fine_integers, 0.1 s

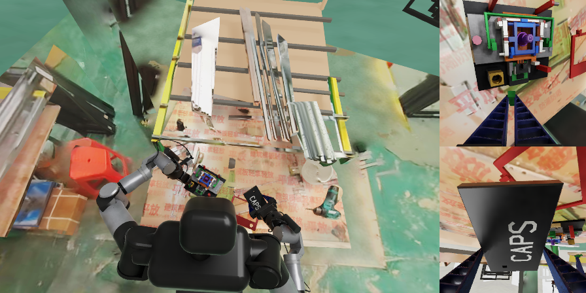R 269 -259 132, 62 33 -71, -56 82 -11, 90. L 353 124 114, -6 -40 -91, -46 -80 38, 10. Camera 10 -49 1379, 42 1 -91, 5 -100 1
26884,-25894,13167,-7548,22385,1604,8969,35262,12370,11362,26422,-6564,590,1044

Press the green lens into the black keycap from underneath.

27988,-21143,14471,-9873,20024,1159,7694,35156,9800,13255,25187,-3625,467,0
